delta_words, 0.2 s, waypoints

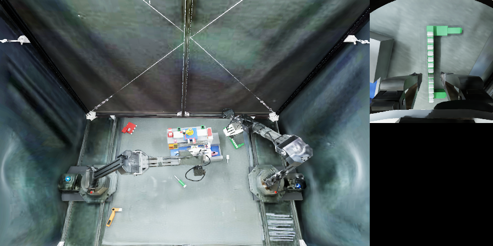R 323 1167 481, 0 100 0, 91 0 42, 28. L 90 1140 386, -3 87 49, 99 -2 11, 37. Camera 1219, 3 90 43, 100 -3 0

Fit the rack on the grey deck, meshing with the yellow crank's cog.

R right 0 open 1 L left 4 down 14 away 4 ccw 1 tipleft 1 close 37
